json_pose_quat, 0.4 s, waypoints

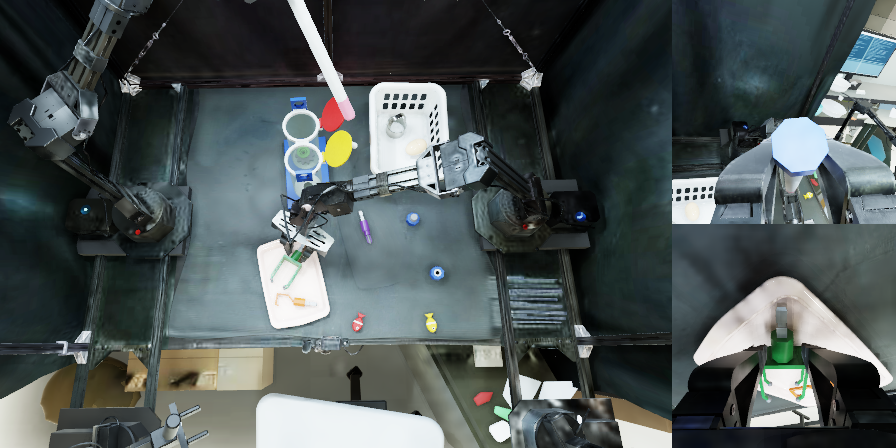R -98 90 24, -32 20 -93, -52 -85 0, 30. L 139 35 604, -31 -95 -3, -90 29 33, 14. Camera -320 -10 1021, 29 0 -96, -1 -100 0
{"right": {"position": [-0.098, 0.090, 0.024], "rotation": [0.052, -0.945, 0.265, 0.185], "gripper": 0.030}, "left": {"position": [0.139, 0.035, 0.604], "rotation": [0.625, 0.511, -0.503, 0.309], "gripper": 0.014}}

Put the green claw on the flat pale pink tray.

{"right": {"position": [-0.095, 0.087, 0.025], "rotation": [0.054, -0.945, 0.267, 0.182], "gripper": 0.032}, "left": {"position": [0.139, 0.036, 0.605], "rotation": [0.624, 0.514, -0.503, 0.308], "gripper": 0.000}}
